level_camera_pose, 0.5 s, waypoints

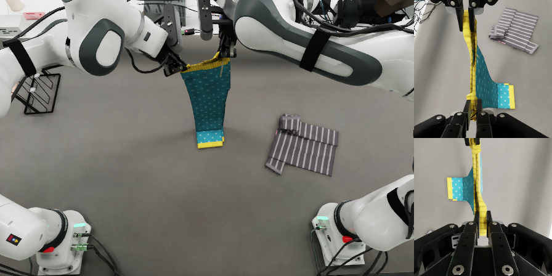R 48 580 523, -17 98 13, -10 -15 98, 12. L -72 612 499, 48 86 18, 15 12 -98, 12. Camera 1043, 1 92 39, 100 -1 0
R512645381483598513490485598012 L482653375548586518515512402012

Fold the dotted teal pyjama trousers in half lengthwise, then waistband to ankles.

R510655397477597510488487598000 L481662392545587518512513402000
